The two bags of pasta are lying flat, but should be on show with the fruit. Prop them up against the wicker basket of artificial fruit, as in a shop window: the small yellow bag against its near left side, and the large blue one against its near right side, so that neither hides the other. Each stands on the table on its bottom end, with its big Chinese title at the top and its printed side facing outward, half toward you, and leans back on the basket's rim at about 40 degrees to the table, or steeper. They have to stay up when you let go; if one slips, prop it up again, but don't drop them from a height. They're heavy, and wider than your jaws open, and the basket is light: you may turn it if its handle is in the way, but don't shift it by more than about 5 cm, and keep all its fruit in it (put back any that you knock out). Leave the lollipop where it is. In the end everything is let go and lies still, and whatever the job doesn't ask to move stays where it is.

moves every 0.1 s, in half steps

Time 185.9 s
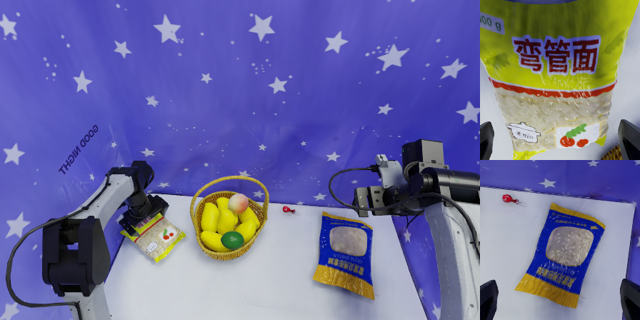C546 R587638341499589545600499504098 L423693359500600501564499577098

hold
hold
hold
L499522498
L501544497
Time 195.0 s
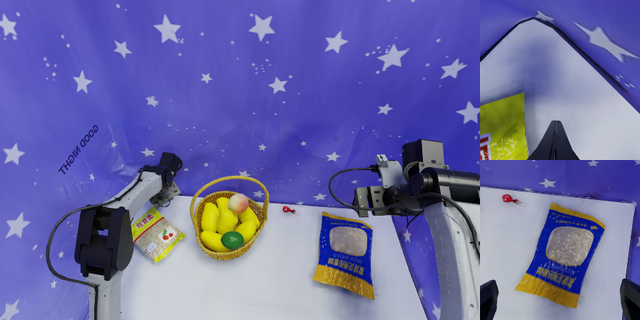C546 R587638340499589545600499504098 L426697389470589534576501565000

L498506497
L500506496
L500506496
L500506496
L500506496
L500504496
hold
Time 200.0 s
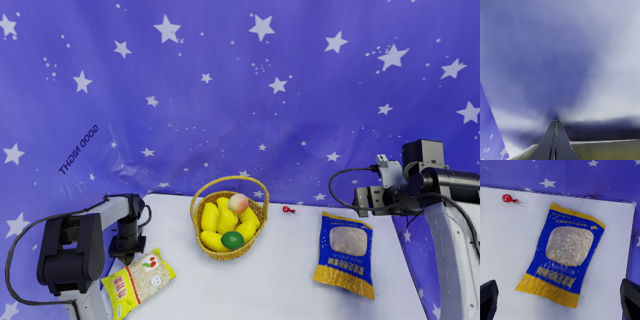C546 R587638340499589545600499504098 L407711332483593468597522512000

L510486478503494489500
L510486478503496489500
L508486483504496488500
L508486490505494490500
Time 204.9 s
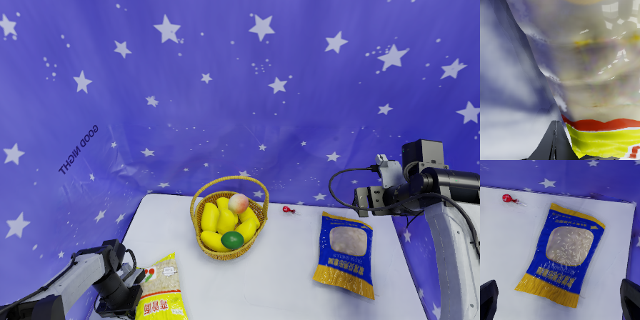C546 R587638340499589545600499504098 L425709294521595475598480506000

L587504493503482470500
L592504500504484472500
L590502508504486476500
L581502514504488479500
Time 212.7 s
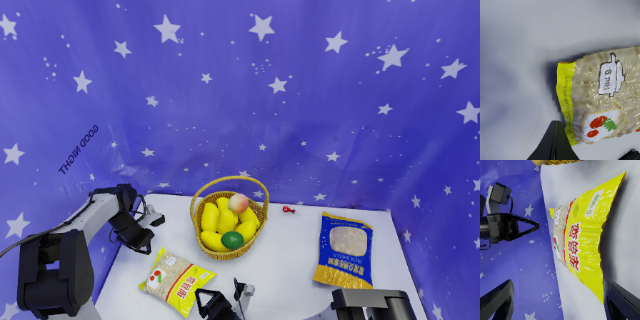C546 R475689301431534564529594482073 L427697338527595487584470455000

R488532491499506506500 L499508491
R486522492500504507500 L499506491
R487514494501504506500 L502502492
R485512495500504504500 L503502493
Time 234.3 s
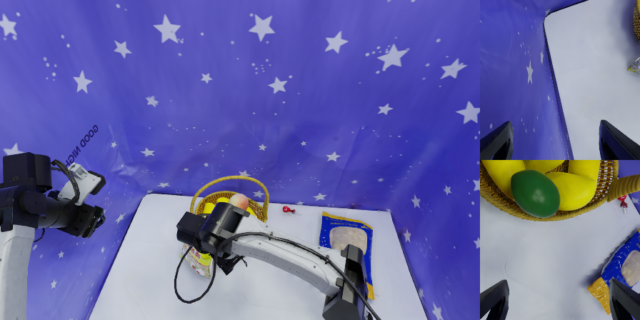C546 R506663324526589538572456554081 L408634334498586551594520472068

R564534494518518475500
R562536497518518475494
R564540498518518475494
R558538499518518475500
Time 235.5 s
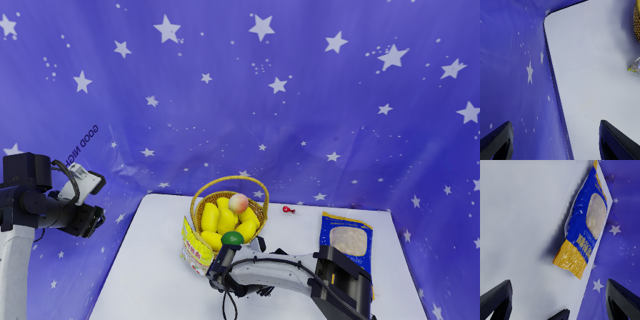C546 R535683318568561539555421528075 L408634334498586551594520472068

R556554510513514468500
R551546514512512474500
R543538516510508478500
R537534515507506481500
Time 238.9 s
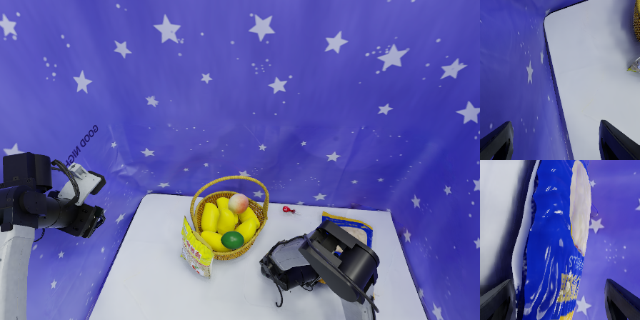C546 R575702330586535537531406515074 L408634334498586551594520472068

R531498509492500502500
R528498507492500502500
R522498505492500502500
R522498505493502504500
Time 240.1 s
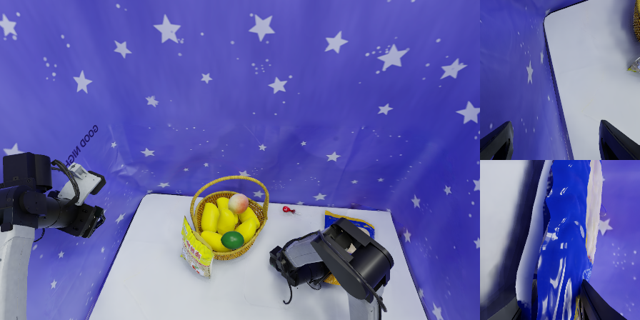C546 R582705332586538535533408518034 L408634334498586551594520472068

R496496505503498501467
R495496503503498501467
R493496504503498501467
R495496503
R496496505
R496496505
R495496503
R495496503
R495496503
R496496505
R496496505
R498496504
R498496504
R498496504
R498496504
R498498504
R498498504
R498498504
R497498502
R497498502
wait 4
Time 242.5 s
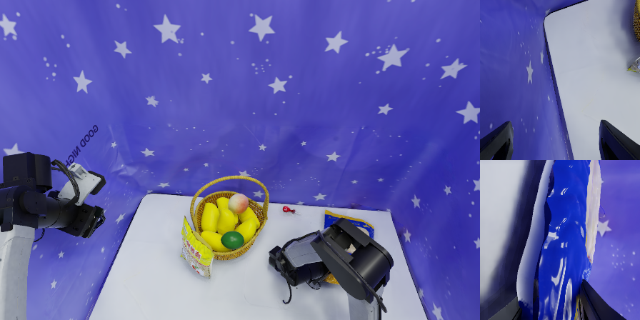C546 R581705333586538536533407518033 L408634334498586551594520472068

R500470500
R500442500
R492414498502504508490
R486400497502508515469
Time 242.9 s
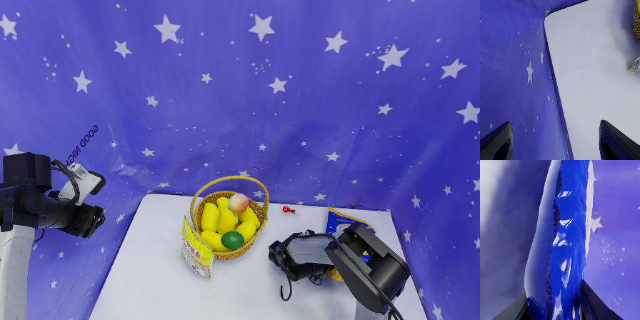C546 R580695332585542533537409519031 L408634334498586551594520472068

R472406493506514525470
R464418491509518534470
R460438485510522539490
R464448480506524541490
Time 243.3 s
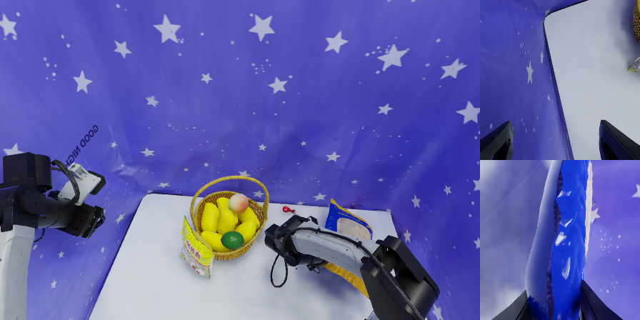C546 R574682331579554528553416512030 L408634334498586551594520472068

R479470485505516527490
R492488491503510512490
R502498496
R507498500
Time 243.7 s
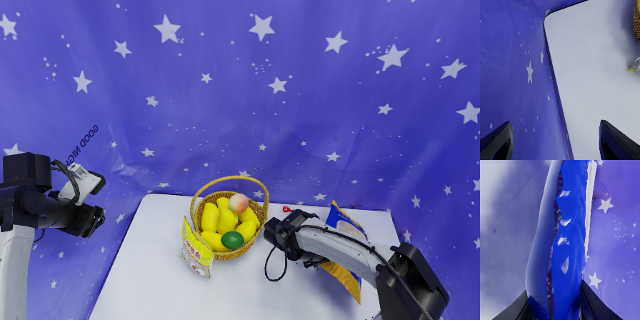C546 R570679328572565524566425505030 L408634334498586551594520472068

R508496505499498494490
R508494505498498492490
R508494505498498492490
R508496505498498492490
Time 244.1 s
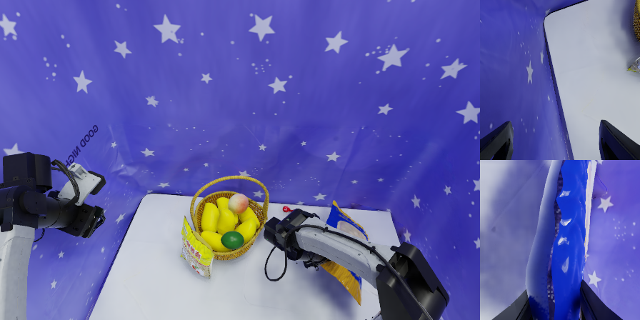C546 R570678328573565523566425505030 L408634334498586551594520472068

R506498506500498493490
R506500506499496494490
R503500505
hold
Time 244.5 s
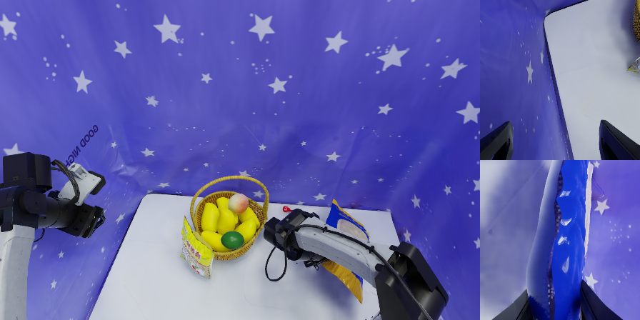C546 R570678329574563524564423506030 L408634334498586551594520472068

hold
hold
hold
hold
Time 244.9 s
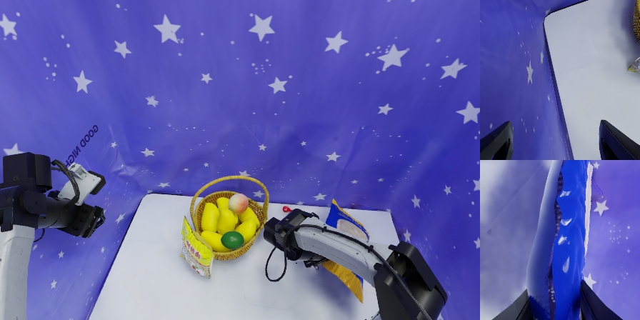C546 R571678329574563524563423507030 L408634334498586551594520472068

R487486494504508514490
R474470488508516528490
R461458486512522542490
R455458483515526552490
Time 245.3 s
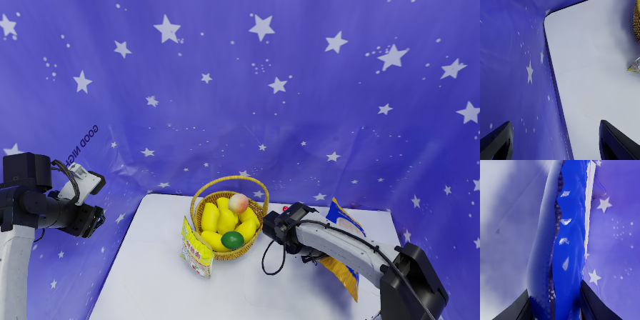C546 R567673329569569522570429502030 L408634334498586551594520472068

R452458480518528557490
R451460478517528558490
R450462476514528557490
R449462477510528559490
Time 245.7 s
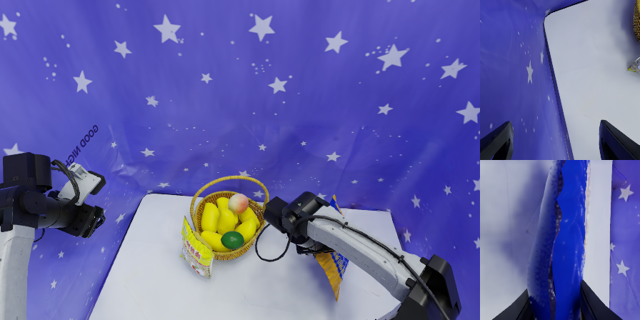C546 R561667329553582522585448488030 L408634334498586551594520472068

R447462479509528560490
R445460480509528560490
R444460478504528561490
R441460477503528562490
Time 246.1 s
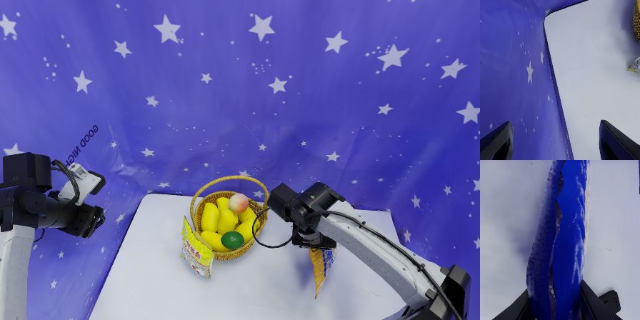C546 R555661328537590521592468477030 L408634334498586551594520472068

R439460477499528564490
R435458474498526565490
R434458472493526565490
R432458469490524567490
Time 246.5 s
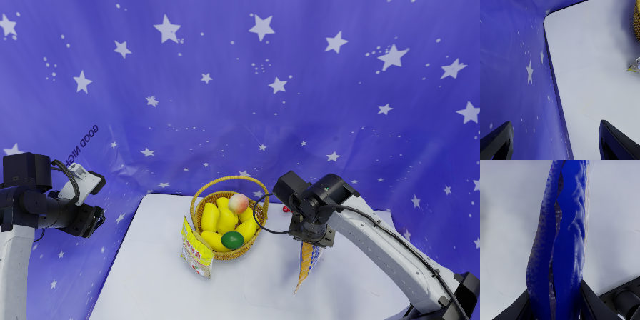C546 R547656328515597518593492463030 L408634334498586551594520472068

R429460468485524568490
R425460469482522567490
R422460468478522567490
R418462470474522568490
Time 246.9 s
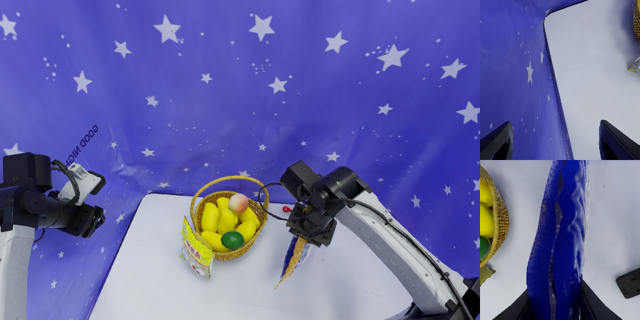C546 R541652326495599512587511451030 L408634334498586551594520472068

R418468473468520566490
R413474476465520566490
R411480482461518563490
R409480485459520563490
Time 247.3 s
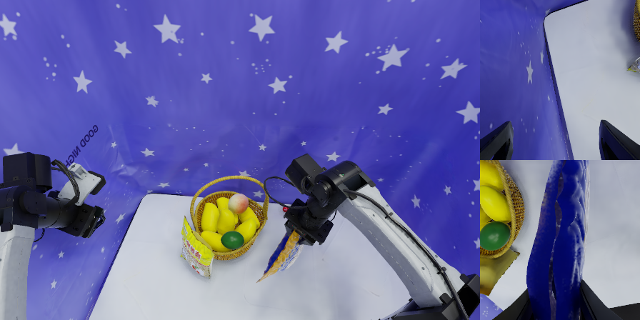C546 R535651326477597502577519439030 L408634334498586551594520472068

R410480492457520564490
R411480493456520562490
R415480498454520563490
R414480501453520561490
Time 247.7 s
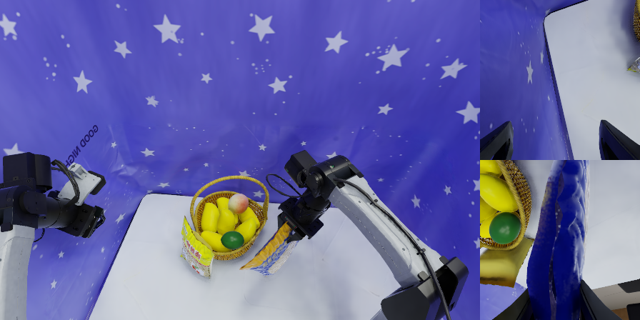C546 R529654329464593491566518427030 L408634334498586551594520472068

R414480506452522563490
R417480506453520561490
R429472499461516555490
R436470495468512550490
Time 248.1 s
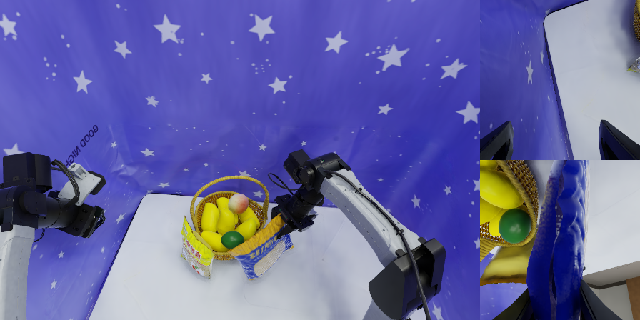C546 R524658334450585481554513417030 L408634334498586551594520472068

R439468495472508546490
R441470499473508544490
R444472497475506543490
R445466498478506544490
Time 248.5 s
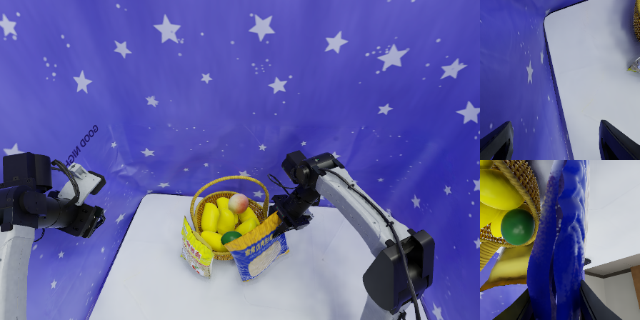C546 R522660336447582477551509414030 L408634334498586551594520472068

R447462497479506543490
R447464497477506542490
R445462498479508543490
R449456496483506541490
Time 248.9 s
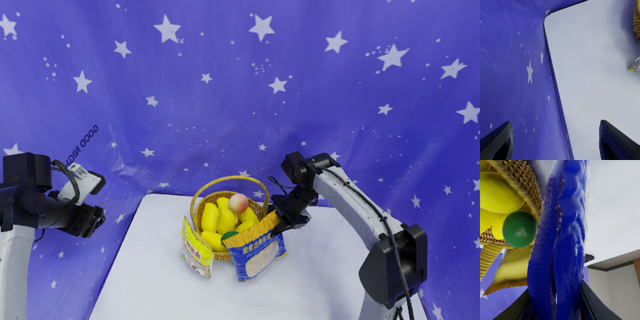C546 R521662337444579475548506412030 L408634334498586551594520472068

R451452493486504542490
R453454489486502539490
R453452489486502539490
R455452488486502539490
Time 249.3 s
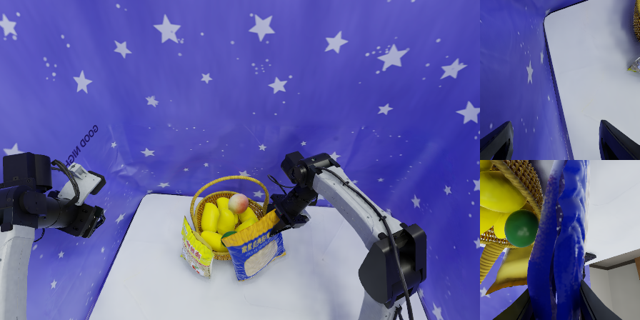C546 R520662338443578475548506412030 L408634334498586551594520472068

R455452488486502539490
R456454489488502538490
R460456489489502535490
R467460488490500530490
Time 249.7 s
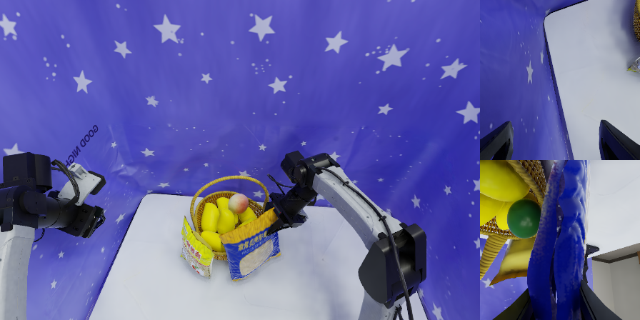C546 R518660338438574474546508412030 L408634334498586551594520472068

R471466487490500525490
R477470489492500521490
R480476491493500519490
R485480491495500515490
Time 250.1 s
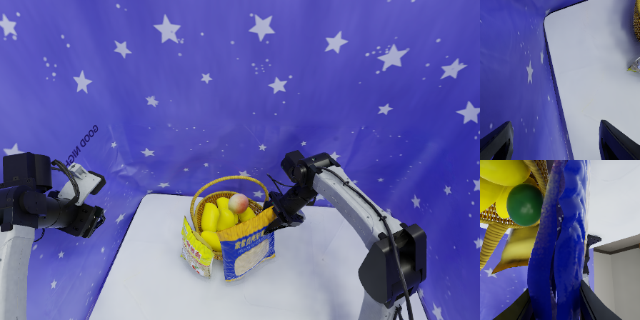C546 R516658337433569473545508411030 L408634334498586551594520472068

R489486493497500511490
R492490495497500507490
R498494497
R501498497
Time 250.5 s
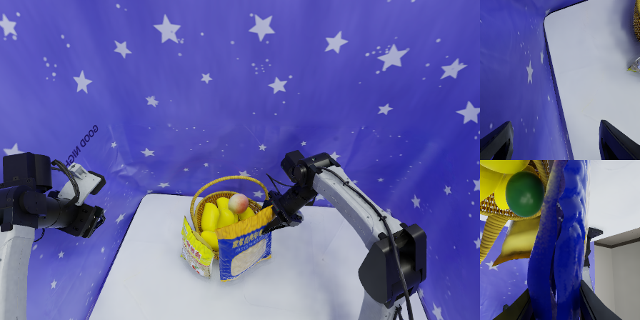C546 R515656337431566472545509411030 L408634334498586551594520472068

hold
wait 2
R502504515504496500490
R504508530508492502490
R502510534510492501490
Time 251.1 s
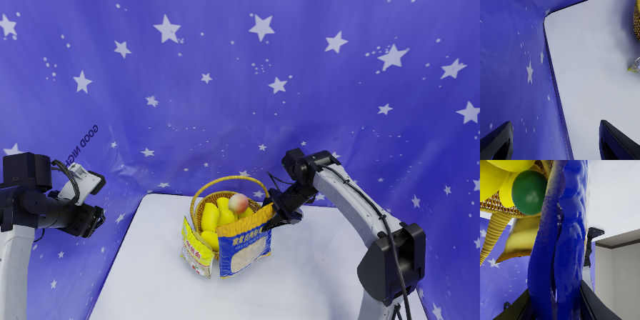C546 R515655339430566473545511412030 L408634334498586551594520472068

R504522533510488501490
R501526528510486501490
R502522522510488501490
R503524520510488501490
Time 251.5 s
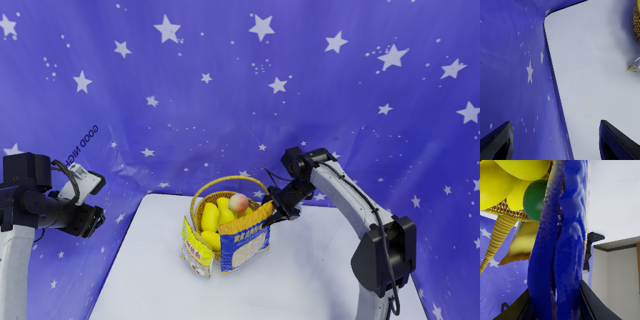C546 R515658342430566472549515414030 L408634334498586551594520472068

R502524515513488502490
R501522513510490501490
R502526511506492499490
R502532511506492499490
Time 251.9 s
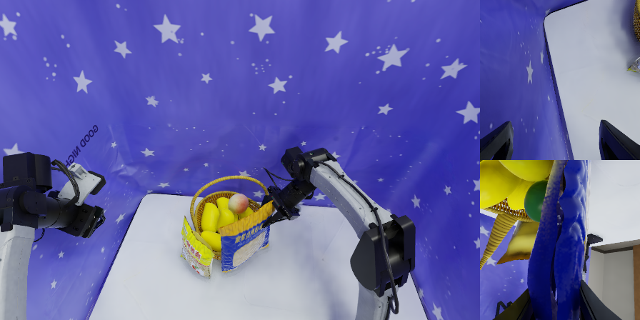C546 R515658343430566472551518416030 L408634334498586551594520472068

R502538511504494500490
R502542511503494498490
R502538511503494498490
R504532510503494498490
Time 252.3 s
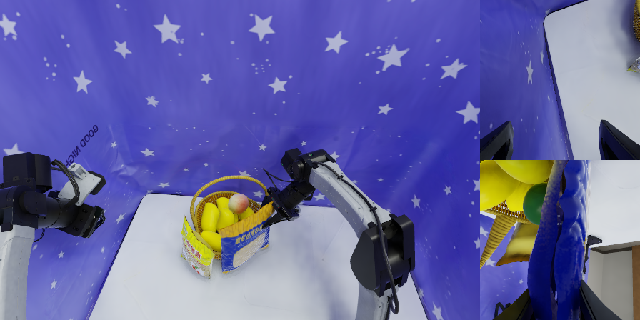C546 R515659343430566471552518416030 L408634334498586551594520472068

R504530510503494498490
R504530510503494498490
R502530511503496498490
R502530511503496498490
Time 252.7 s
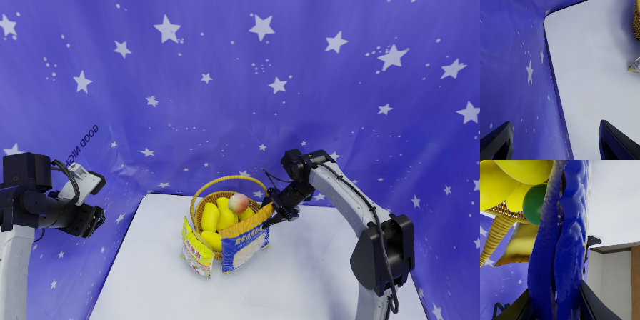C546 R515660343431566471552519417030 L408634334498586551594520472068

R504526510
R502518508
R503510505
R502504503
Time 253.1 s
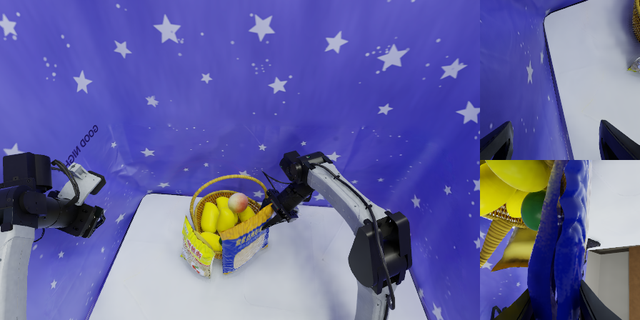C546 R515663343431566470553519418030 L408634334498586551594520472068

R504502502
R504502502
hold
hold
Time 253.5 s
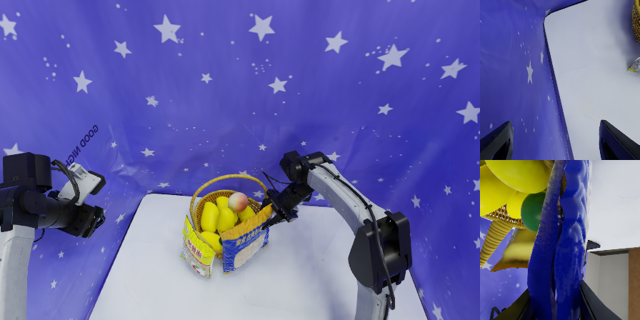C546 R515663344431567471554520418030 L408634334498586551594520472068

hold
hold
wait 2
R499498498500500500514
R499498498500498500508
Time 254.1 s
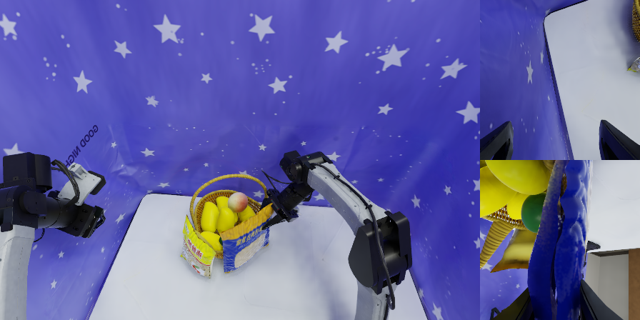C546 R515663344431567472554520418035 L408634334498586551594520472068

R497498499500498500518
R498500497499498498509
R494500499499498498520
R494502501498498497515
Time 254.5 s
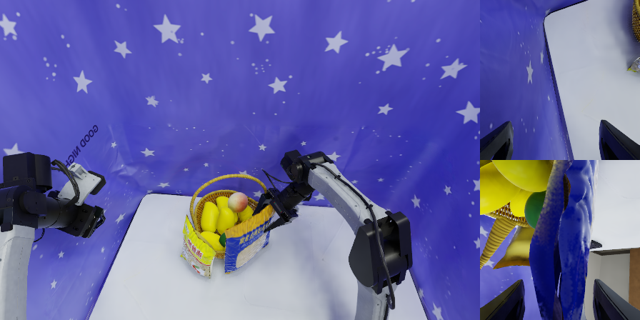C546 R515662345430565472553522418059 L408634334498586551594520472068

R493502504498498497517
R495506503497498495510
R507488507497498495507
R517468513497498495500
